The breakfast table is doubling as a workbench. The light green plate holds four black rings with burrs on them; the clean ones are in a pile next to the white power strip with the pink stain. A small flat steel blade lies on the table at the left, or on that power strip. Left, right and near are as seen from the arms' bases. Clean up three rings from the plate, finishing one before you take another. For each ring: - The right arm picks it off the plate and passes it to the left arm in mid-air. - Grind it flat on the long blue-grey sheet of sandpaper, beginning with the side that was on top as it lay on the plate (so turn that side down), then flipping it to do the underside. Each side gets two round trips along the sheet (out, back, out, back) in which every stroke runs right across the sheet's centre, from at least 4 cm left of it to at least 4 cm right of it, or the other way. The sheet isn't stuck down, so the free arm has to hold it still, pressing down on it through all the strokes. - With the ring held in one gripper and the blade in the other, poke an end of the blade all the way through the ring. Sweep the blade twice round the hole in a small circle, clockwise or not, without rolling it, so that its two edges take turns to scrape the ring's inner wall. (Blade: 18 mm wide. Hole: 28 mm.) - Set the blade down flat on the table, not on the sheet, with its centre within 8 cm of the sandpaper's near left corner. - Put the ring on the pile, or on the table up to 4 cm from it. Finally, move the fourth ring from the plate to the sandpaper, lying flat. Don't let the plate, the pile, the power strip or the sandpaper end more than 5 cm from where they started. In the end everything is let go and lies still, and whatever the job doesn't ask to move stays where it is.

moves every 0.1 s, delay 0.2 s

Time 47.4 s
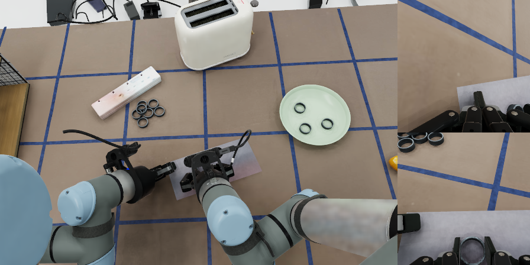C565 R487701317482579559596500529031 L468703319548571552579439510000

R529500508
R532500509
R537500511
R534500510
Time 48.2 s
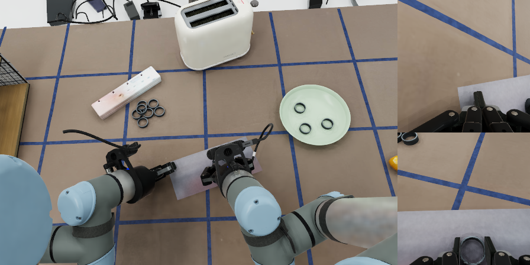C565 R500701321482579559596500529031 L468703319548571552579439510000

R514501504
R512501503
R510500503
R507500502
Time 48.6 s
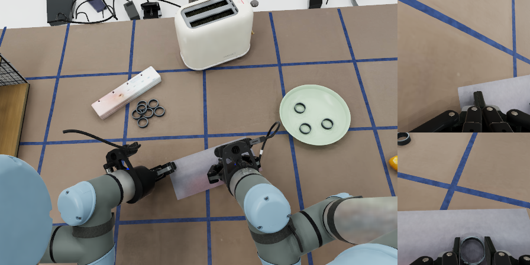C565 R503701322482579559596500529031 L468703319548571552579439510000

R505500501
R504494501
R502488500
R502482500
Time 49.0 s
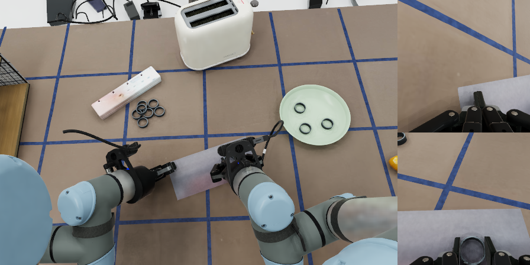C565 R505701323482579559596500529031 L468703319548571552579439510000

R500478500
R500482500
R500488500
R500493500
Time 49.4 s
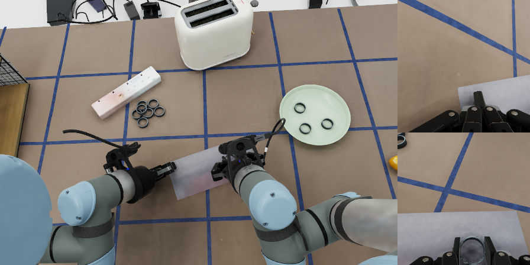C565 R506697323482579559596500529031 L468703319548571552579439510000

R500497500
R500500500
hold
hold
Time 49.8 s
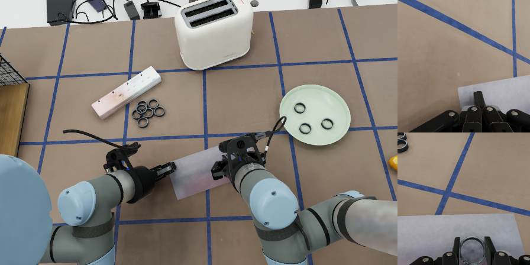C565 R506696323482579559596500529031 L468703319548571552579439510000

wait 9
L499499499
L499496499
L497489498496497499526
L494482498494494498526
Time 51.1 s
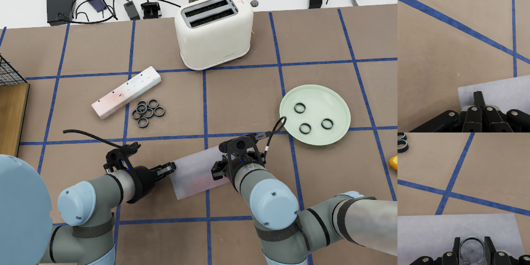C565 R506696323482579559596500529031 L468703319548571552579439510000

L487477495487487496526
L480475492480480494525
L470478488472471493512
L463482485465464491500
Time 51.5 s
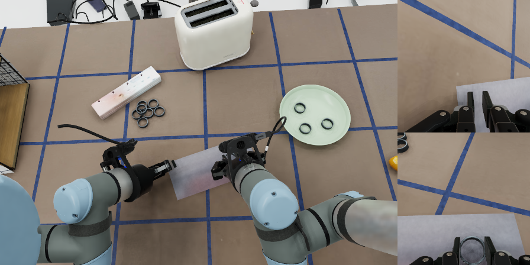C565 R506696323482579559596500529031 L466699319547573550577439517020

L457485483461457492500
L454487481459452492500
L452488481460448495500
L451488480461445497500
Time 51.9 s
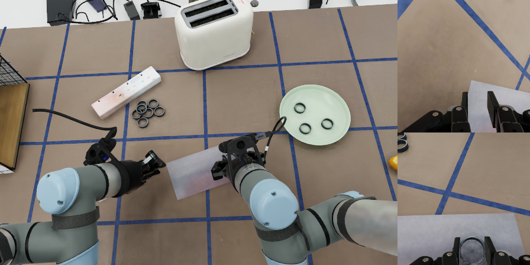C565 R506696323482579559596500529031 L458695316539582541563444553026

L451489480464443500500
L451489480466442502500
L451489480469440505500
L450488480472439507500
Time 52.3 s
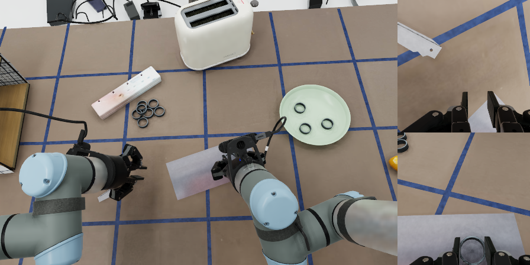C565 R506696323482579559596500529031 L446693311527593526529466590026

L452491481475441509500
L455493482478444511500
L462498486483453510500
L469502488487461509500
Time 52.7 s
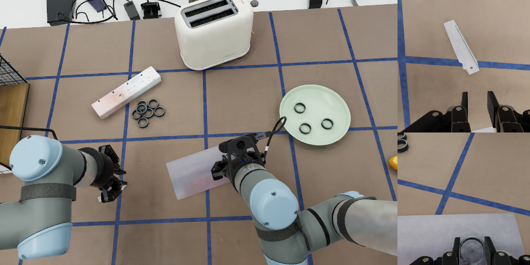C565 R506696323482579559596500529031 L433690306510599510476493597026

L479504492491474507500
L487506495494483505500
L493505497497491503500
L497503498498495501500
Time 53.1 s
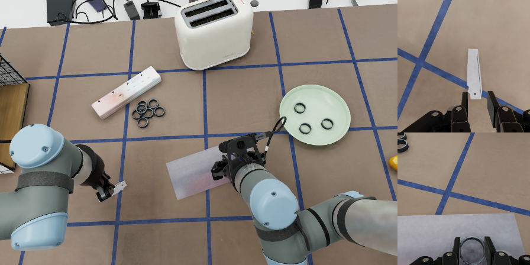C565 R506696323482579559596500529031 L427690304502600502450500586026

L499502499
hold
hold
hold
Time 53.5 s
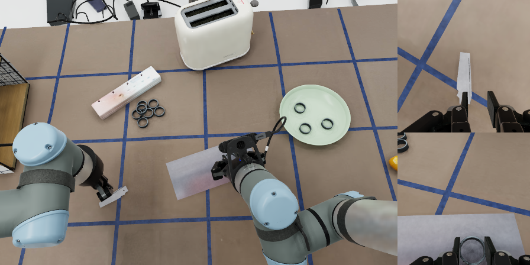C565 R506696323482579559596500529031 L426692303500600500445501583026

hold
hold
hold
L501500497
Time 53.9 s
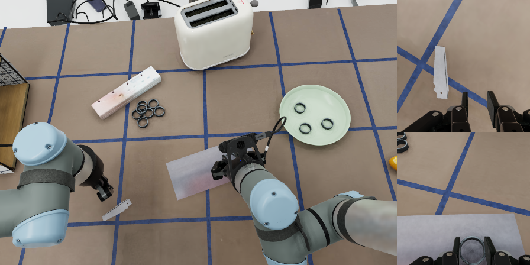C565 R506696323482579559596500529031 L426692303501600499444501583026

L502500493
L506502483
L510503473
L512504467
L514505464
L512504469
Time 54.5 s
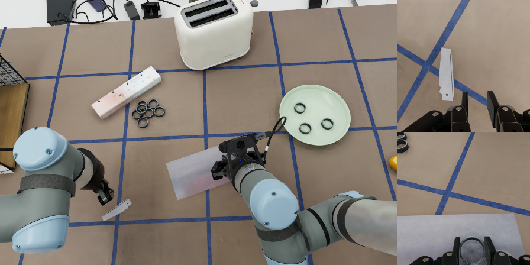C565 R506696323482579559596500529031 L427692300501600499444501583026

L509504475
L506502483
L504502489
L502501494
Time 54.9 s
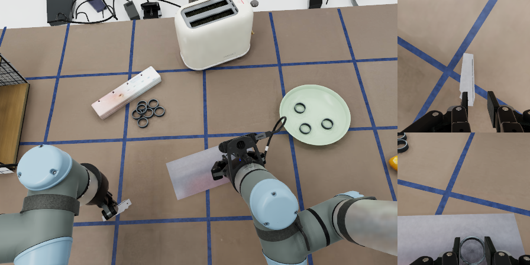C565 R506696323482579559596500529031 L430693292501600499444501583026

L501501497
L501500498
hold
hold
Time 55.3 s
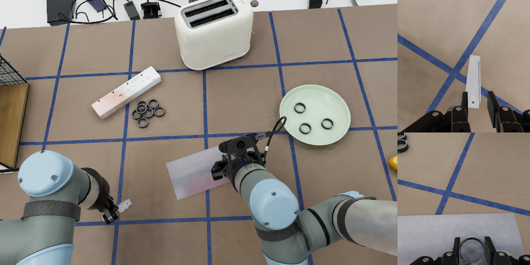C565 R506696323482579559596500529031 L430693291501600499444501583026

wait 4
L500503500
L500506500
L500513500
L500520499
L500525499
L500528499
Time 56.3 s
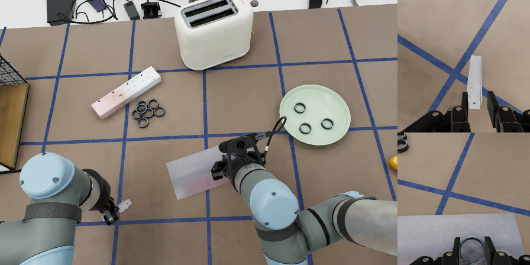C565 R506696323482579559596500529031 L430694290501600500444501583026

L500526499
L500522499
L500516499
L500510500
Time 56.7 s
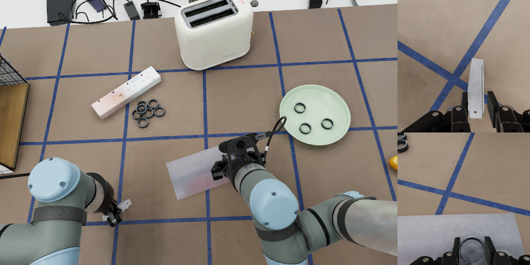C565 R506696323482579559596500529031 L430701290501600500444501583026

L500506500
L500503500
L500502500
hold
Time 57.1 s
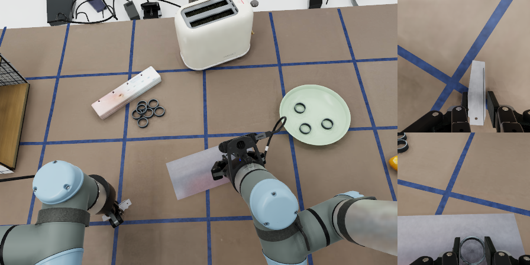C565 R506696323482579559596500529031 L430703290501600500444501583026

hold
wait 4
L500500500501500501493
L500501500501500501493
L500501500501500501493
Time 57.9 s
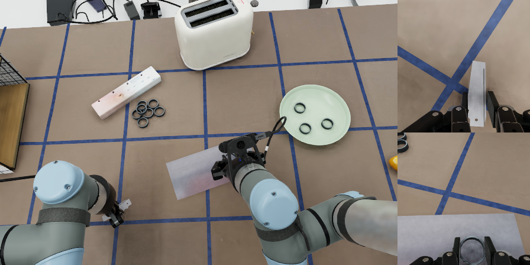C565 R506696323482579559596500529031 L430704290501600499444501583026

hold
hold
hold
hold
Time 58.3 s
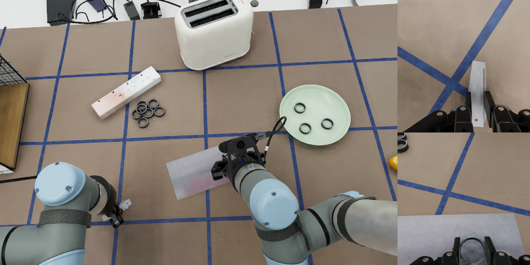C565 R506696323482579559596500529031 L430704290500600500444500583019

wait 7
L500501500
hold
hold
hold
hold
hold
hold
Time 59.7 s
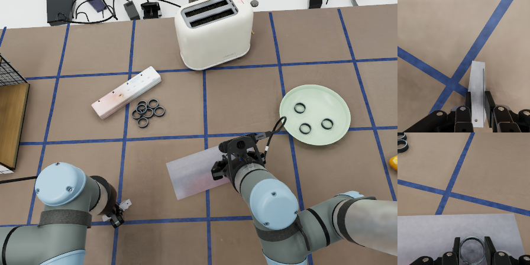C565 R506696323482579559596500529031 L430704290500600500444499583019

L500501499499500500481
L500500499499500500481
L500500499499500500481
hold
L500500500500500500483
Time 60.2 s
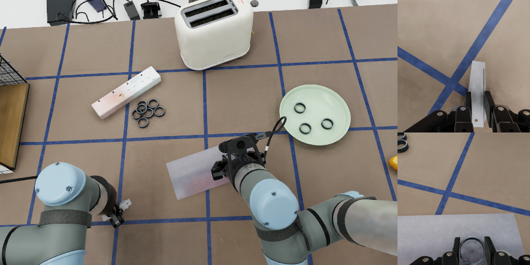C565 R506696323482579559596500529031 L430704290500600500444500583017

L500500500500500500483
L500501500500500500483
hold
hold
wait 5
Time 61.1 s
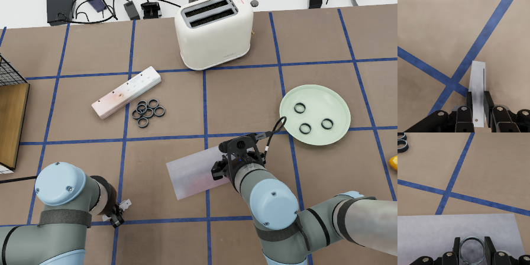C565 R506696323482579559596500529031 L430704290500600500444500583017

L500497500
L500495500
L503489500501503500490
L506483501502507501490
L515478503506516501490
L523476504509524502490
L533478505513535504490
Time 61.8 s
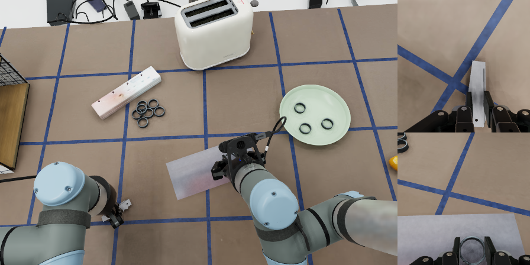C565 R506696323482579559596500529031 L431702290500600501447499585017

L540481506516544505490
L546484506518550508490
L550486506519554510490
R499498500498501500490 L552487506520556512490
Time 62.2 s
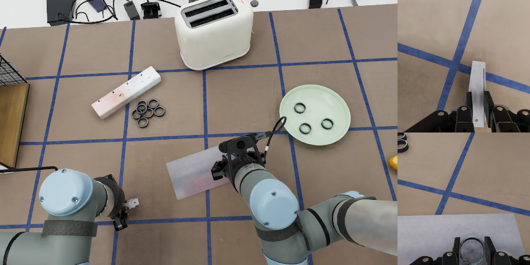C565 R506696323482579559596500529031 L439697291499599512475488596017

R498496499497501499490 L554488505520556514490
R492488497490503498490 L554488505520556517490
R487481495485505498490 L555488505520555520490
R479469492475509496490 L554488505520554522490
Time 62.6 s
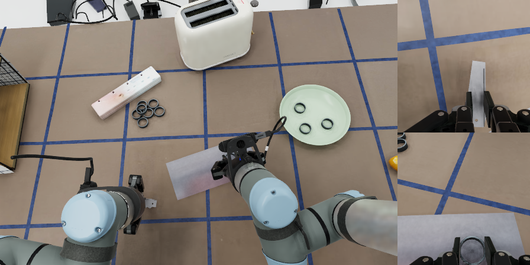C565 R506696323483580557596500528031 L451694293498596529522472593017

R473459489468512495490 L555488506520553525490
R467450486461514494490 L555487507520552527490
R464443483456516493490 L555487507520551529490
R464443481455516493490 L555487507520550531490
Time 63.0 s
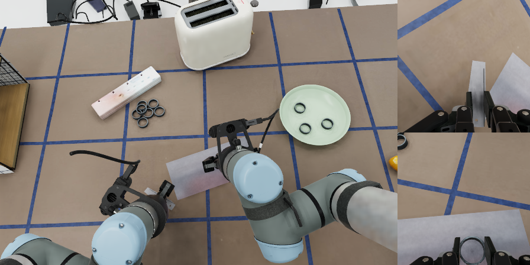C565 R501691322488589543597502522031 L463692294498590544561467572017

R463443479455516493490 L555487506520548533490
R468451479461514493490 L550486508518543531490
R474460479467512494490 L546485509517538530490
R482474482477508496490 L536484511514530524490
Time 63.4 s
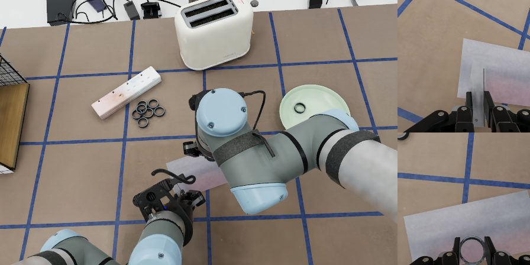C565 R493679319496599512600503509031 L475689295498581559591477534017

R488486486485505497490 L528484512511522519490
R493493491492503498490 L519486511507514512490
R496498495496501499490 L512489509504509507490
R498500497 L507492506502505504490
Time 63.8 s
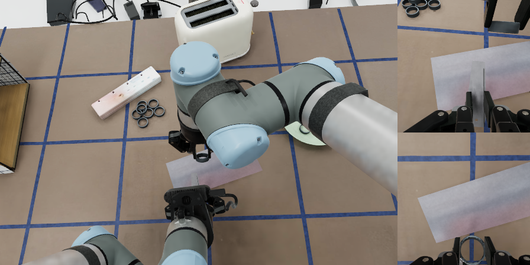C565 R488672314500599490600500501031 L485686298499573569600496506017

R499501499 L504495504501502502490
R499501499 L502497502
L502498501
L501498501
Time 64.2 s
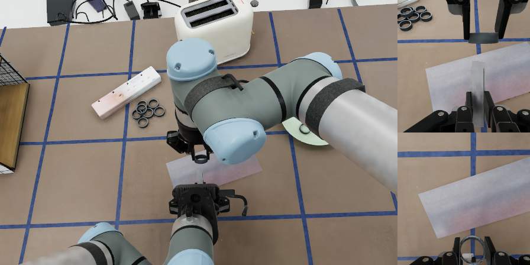C565 R488671313500599487600500500031 L487684299499571570600500501017

L501498501
hold
hold
hold
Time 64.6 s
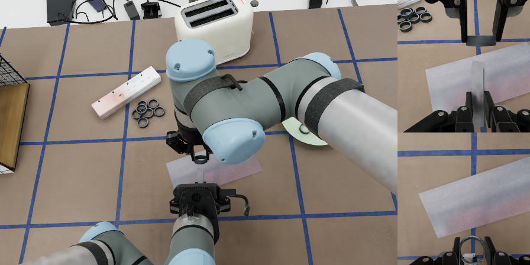C565 R487671313500599487600500500031 L487683299499571570600501500017

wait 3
L500499501
L501498503
L502493508
L502489514
L502484520
L502481524
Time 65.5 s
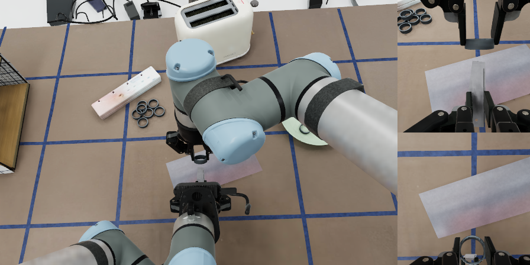C565 R487671313500599487600500501031 L487682300499571571600501501017

L501482523
L501485521
L502490515
L503494511
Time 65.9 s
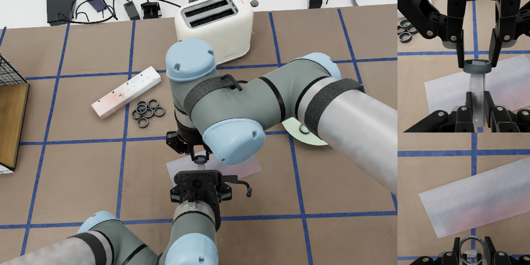C565 R487671313500599487600500501031 L488678305499571571600501501017

L504497506
L505498502
L504498499
L503497497
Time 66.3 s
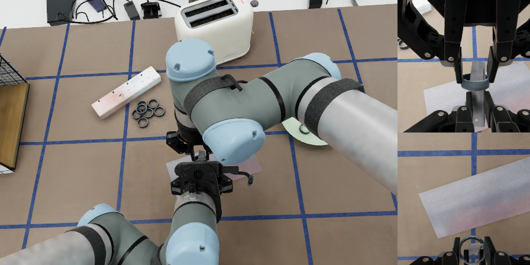C565 R487671313500599487600500501031 L488676308499571571600500501017

L502496496
L500496496
L498496496
L496497497
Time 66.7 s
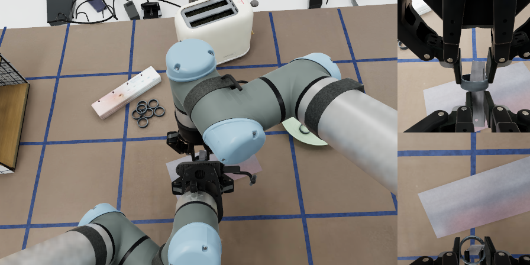C565 R488671313501599487600499501031 L489676308499571571600501501017

L494498498
L493499499
L492501501
L493503502
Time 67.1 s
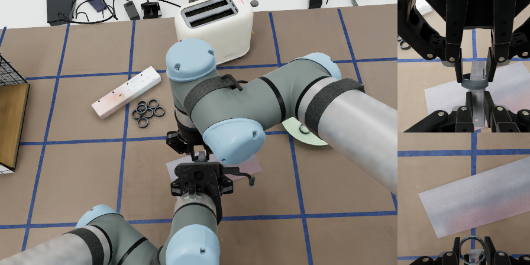C565 R487671313500599487600500500031 L488675307499571571600501501017

L495504503
L496505503
L499505503
L501506503
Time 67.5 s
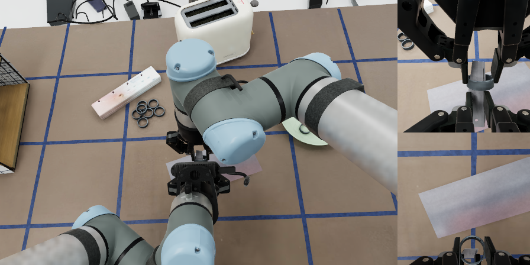C565 R487671313500599487600500500031 L487675308499571571600500501017

L503505503
L505504503
L507502502
L507501500
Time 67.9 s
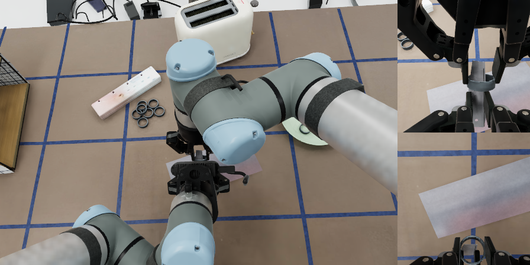C565 R487671313500599487600500500031 L487676308499571571600500501017

L507500499
L506499498
L504498497
L503498496
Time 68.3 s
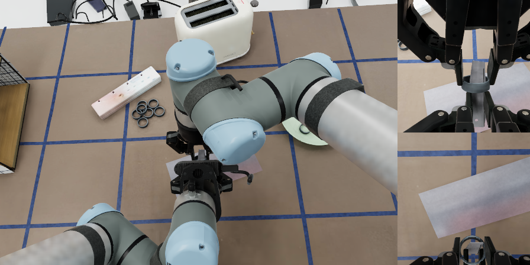C565 R487671313500599487600500500031 L488676308499571571600500501017

L501497496
L499497495
L496497496
L494498497
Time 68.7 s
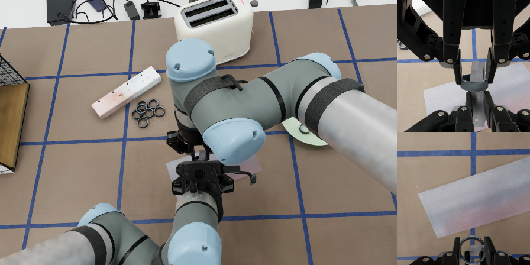C565 R488671313501599487600499501031 L489675308499571571600501501017

L493499498
L492501500
L493502501
L494503503
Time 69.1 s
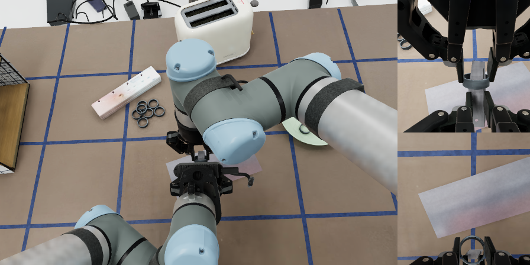C565 R487671313500599487600500500031 L488675307499571571600500501017

L496504503
L498505504
L500506504
L502506503
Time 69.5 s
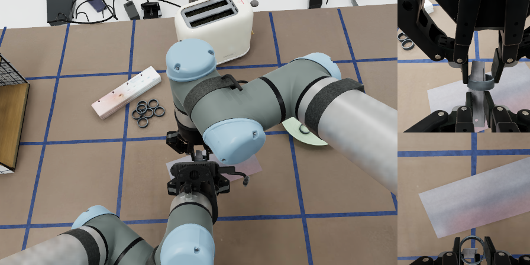C565 R487671313500599487600500500031 L487675308499571571600500501017

L505504503
L507503502
L507501501
L507501499
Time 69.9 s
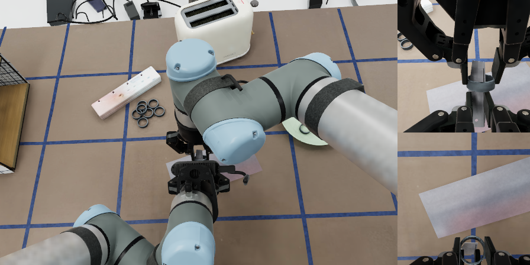C565 R487671313500599487600500500031 L487676308499571571600500501017

L506499498
L505499497
L503498497
L501498496
